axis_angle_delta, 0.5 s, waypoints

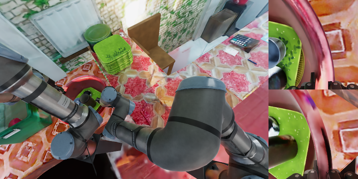R 287 364 186, 6 44 -90, -12 -89 -45, 13. L 332 747 189, -2 -18 -98, 12 98 -18, 21. Camera 72 3 962, 43 18 -88, 20 -97 -10

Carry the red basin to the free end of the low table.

right position: -0.3 0.2 -3.1; rotation: 1.00 0.04 0.08 0.4; gripper: 0.0
left position: -0.1 0.1 -3.3; rotation: -0.27 -0.67 0.70 0.1; gripper: 0.0
